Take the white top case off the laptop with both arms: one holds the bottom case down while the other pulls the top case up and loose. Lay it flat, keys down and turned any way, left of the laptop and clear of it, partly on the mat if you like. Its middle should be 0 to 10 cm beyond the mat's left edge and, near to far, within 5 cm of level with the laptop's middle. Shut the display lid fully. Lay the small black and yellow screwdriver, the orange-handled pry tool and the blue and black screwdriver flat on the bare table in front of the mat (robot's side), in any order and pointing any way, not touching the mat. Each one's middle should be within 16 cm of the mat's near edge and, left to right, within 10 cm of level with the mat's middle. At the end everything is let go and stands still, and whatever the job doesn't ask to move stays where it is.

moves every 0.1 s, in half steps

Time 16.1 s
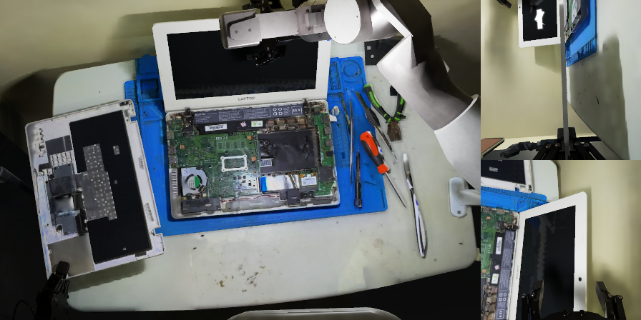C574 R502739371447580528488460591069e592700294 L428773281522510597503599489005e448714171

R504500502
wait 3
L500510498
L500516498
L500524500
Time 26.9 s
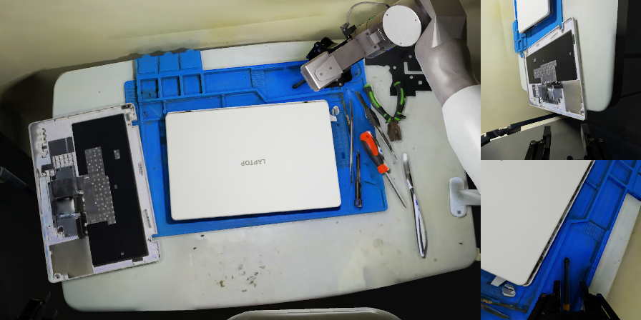C574 R531781370451587499448472581025e585699297 L423768264519554582506583444039e450691155

R492526495
R494518497
R496510500
R498506500
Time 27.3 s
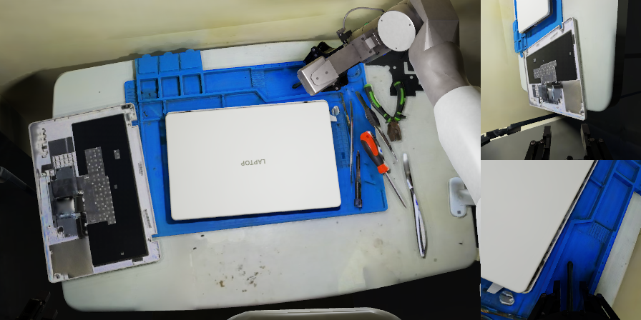C574 R530784370451587499448473581025e582699298 L423768264519554582506583444039e450691155

R498506500500500500493
R498506498500500500493
R498506498500500500491
R498510500500500500494
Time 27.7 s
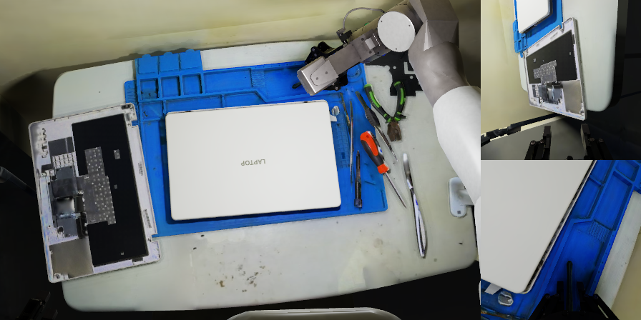C574 R530785370451587499449472581015e581699298 L423768264519554582506583444039e450691155

R498508498498498500483e489492507
R496504498498498500486
R502502500500500498492
R500502500500500500492
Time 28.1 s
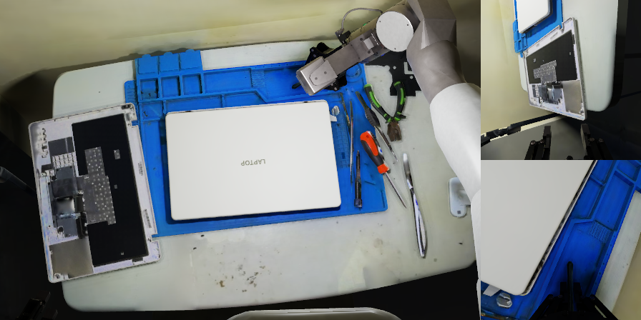C574 R530786370451587498449473581008e580698299 L423768264519554582506583444039e450691155

R500502498500500500492
hold
hold
R500504498
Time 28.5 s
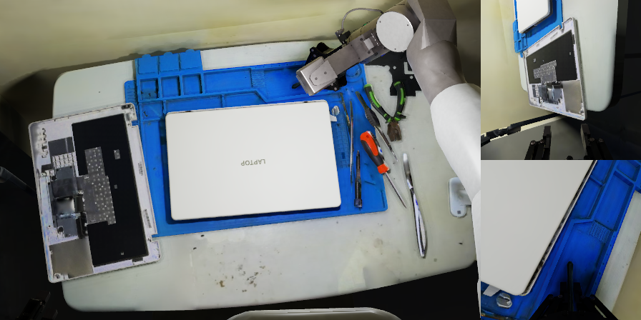C574 R530786370451587499449472581008e580698299 L423768264519554582506583444039e450691155

hold
hold
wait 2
R500484498
R500466498
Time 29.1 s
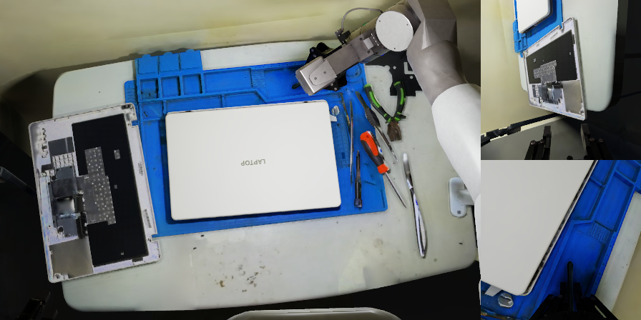C574 R530784370451587498449473581008e583698298 L423768264519554582506583444039e450691155

R495438489
R492422479498502500492
R472446437494510499492
R454478399492518497492
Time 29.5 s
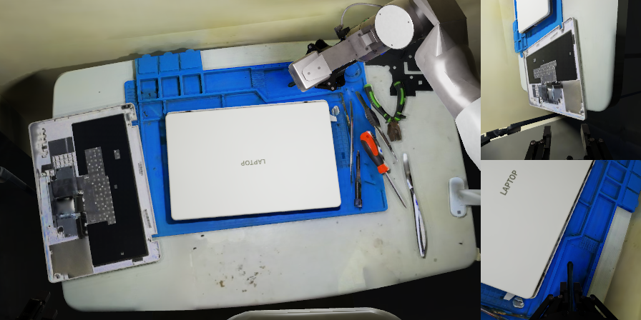C574 R526772362453588499455476586008e596699293 L423768264519554582506583444039e450691155

R445498368490516497492
R441500365488516499492
R441500365488518499492e536518459
R441500365488520499492e526518464
